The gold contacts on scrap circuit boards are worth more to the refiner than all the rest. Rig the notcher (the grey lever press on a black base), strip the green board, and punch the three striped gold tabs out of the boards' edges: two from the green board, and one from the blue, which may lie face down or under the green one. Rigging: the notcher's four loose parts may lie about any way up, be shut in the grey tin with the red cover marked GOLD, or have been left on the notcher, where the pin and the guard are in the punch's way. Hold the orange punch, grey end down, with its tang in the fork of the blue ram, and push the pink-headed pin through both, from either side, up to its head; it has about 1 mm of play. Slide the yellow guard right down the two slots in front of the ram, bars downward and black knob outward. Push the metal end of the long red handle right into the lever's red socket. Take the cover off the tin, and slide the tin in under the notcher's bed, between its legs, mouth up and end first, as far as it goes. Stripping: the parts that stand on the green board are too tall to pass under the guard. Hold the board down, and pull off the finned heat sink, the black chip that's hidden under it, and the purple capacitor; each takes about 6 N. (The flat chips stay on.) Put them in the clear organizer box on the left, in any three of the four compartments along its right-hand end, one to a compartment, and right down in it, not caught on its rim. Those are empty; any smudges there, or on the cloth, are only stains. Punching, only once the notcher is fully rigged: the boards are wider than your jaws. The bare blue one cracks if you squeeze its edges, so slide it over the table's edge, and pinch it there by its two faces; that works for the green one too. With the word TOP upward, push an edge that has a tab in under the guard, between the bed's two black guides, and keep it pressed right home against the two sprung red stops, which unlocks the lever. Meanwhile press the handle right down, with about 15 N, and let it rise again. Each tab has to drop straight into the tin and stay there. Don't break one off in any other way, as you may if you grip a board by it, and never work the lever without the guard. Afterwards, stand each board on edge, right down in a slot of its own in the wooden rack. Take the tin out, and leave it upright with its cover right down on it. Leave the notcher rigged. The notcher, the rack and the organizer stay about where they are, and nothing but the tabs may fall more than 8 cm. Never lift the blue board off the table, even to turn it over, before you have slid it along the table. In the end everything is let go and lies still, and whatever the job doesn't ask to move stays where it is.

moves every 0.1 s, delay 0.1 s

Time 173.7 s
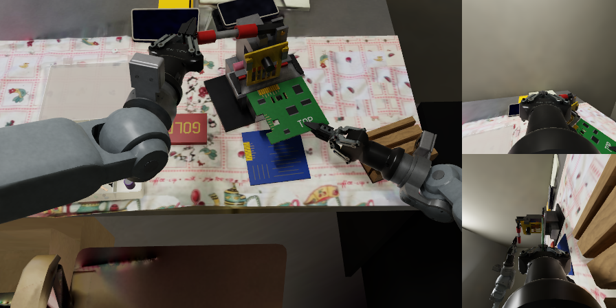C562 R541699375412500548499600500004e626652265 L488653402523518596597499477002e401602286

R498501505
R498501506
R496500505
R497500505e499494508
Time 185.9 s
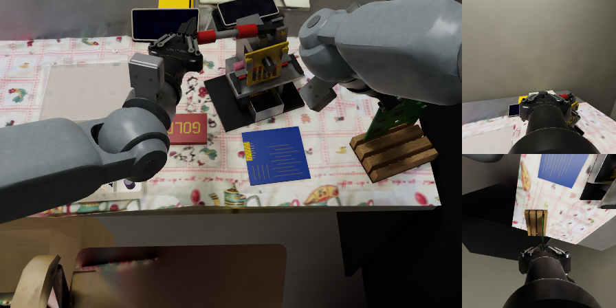C562 R585682375559577524463500593004e572562300 L488653402523518596597499476002e401602286

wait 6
R501503500
R501506501
R501506501500501501497
R501505501
R501505501
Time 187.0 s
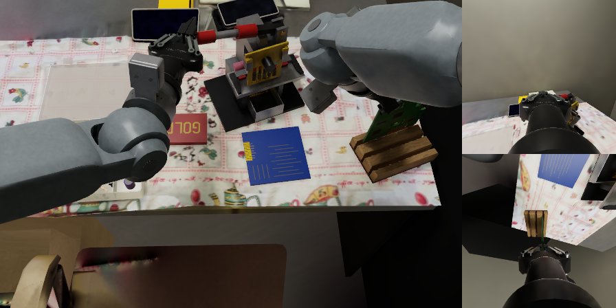C562 R585684375559577523463500593004e572563301 L488653402523518596597499476002e401602286

R500506501e507508503
R500506501e508508504
R500507500
R500505500
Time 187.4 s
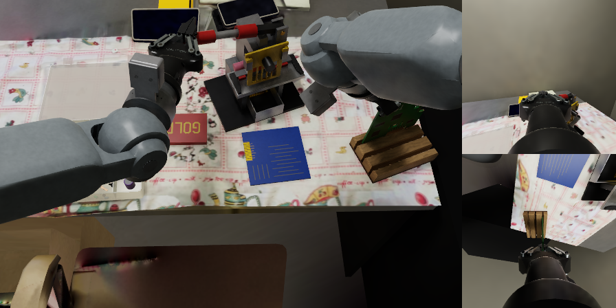C562 R585686375559577524463500593004e574566302 L488653402523518596597499476002e401602286

R500505500
R500506500
R500506500
R500506500
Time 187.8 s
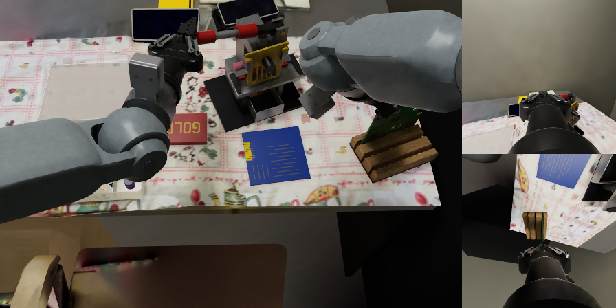C562 R585688375559577523463500593004e574567303 L488653402523518596597499476002e401602286

R500506500
R500505500
R500504500e505506502
R500504500e505506502
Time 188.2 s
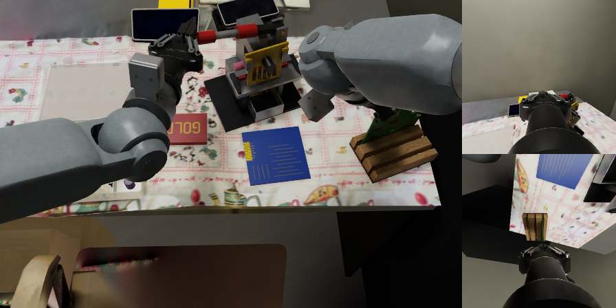C562 R585691375559577524463500593004e574569304 L488653402523518596597499476002e401602286

R500504500
R500504500
R500505499
R500500500
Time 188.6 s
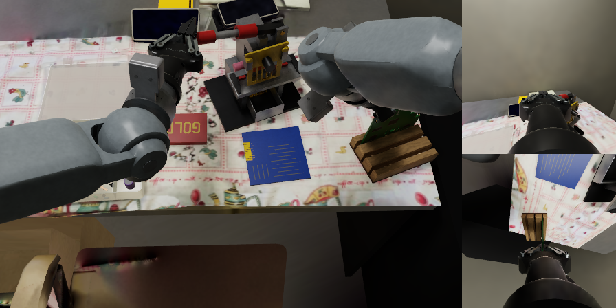C562 R585691376559577524464499593004e576570304 L488653402523518596597499476002e401602286

hold
hold
hold
R499501499500500500525
R499502499500501500525
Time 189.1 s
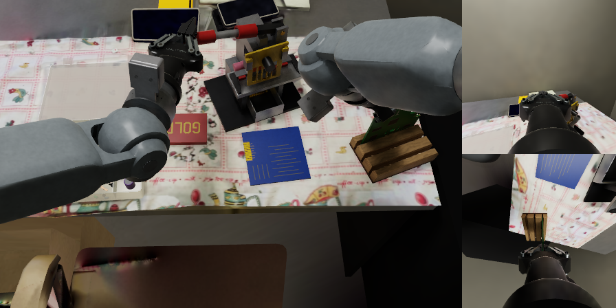C562 R585691376559577524464499593006e576570304 L488653402523518596597499476002e401602286

R499502499500501500520
R500501499500500500506
R491489497
R483478493
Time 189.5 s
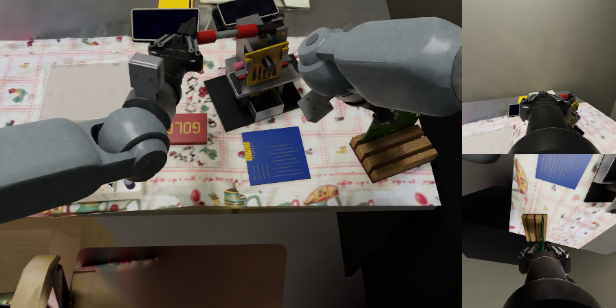C562 R585692375559578523464500593028e576570304 L488653402523518596597499476002e401602286

R478476494502503505540
R479482494504507509540
R487492496504510512540
R491501498504510514536
